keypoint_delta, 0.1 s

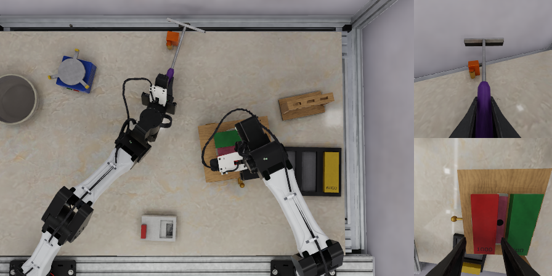R 113 1091 -12, -16 99 -5, -16 3 99, 57. L -106 1153 227, 30 30 91, 95 0 -31, 20. Camera 1230, 1 100 5, 100 -1 0

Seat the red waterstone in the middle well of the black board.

R495512498499502502499498511 L500498500482499506520500494
